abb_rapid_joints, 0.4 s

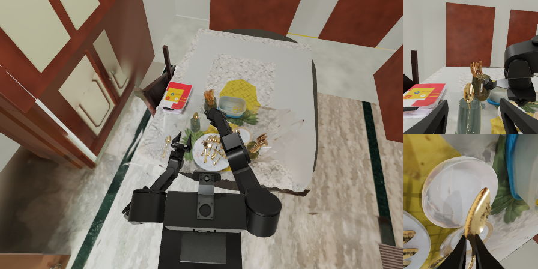R joints -53 -7 23 -38 18 34 85, 608 -111 89, 22 -45 -87, 76 -49 44, 9. L joints 5 -21 -34 103 24 20 10, 454 115 196, 94 -26 23, -28 -96 8, 56. Camera -132 13 1248, 49 1 -87, 4 -100 1
T_ROB_R: MoveAbsJ [-53.2,-6.7,22.5,-37.8,17.9,34.2,85.4], vmax, fine, tool0;
T_ROB_R: g_MoveTo 9.3;
T_ROB_L: MoveAbsJ [4.9,-21.2,-33.9,102.9,23.6,20.1,10.1], vmax, fine, tool0;
T_ROB_L: g_MoveTo 55.9;

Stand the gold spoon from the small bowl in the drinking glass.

T_ROB_R: MoveAbsJ [-52.5,-6.3,22.4,-39.5,17.9,34.3,83.9], vmax, fine, tool0;
T_ROB_R: g_MoveTo 0.0;
T_ROB_L: g_MoveTo 56.2;
